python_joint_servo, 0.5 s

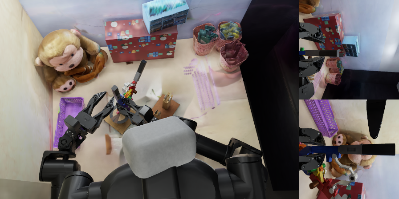R joints -15 -27 59 -114 -28 18 -17, 414 131 191, 68 69 -26, 71 -70 -1, 18. L joints 33 21 16 -144 23 22 -32, 396 160 322, 77 -63 -11, -63 -77 -2, 35. Camera 6 15 1266, 35 -2 -93, -10 -99 -2
right.servo_j([-0.269, -0.480, 1.024, -1.996, -0.483, 0.320, -0.288])
right.gripper.move(0.018)
left.servo_j([0.577, 0.363, 0.285, -2.506, 0.406, 0.391, -0.562])
left.gripper.move(0.035)

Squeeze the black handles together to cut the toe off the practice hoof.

right.gripper.move(0.000)
left.servo_j([0.538, 0.365, 0.253, -2.351, 0.452, 0.211, -0.678])
left.gripper.move(0.036)
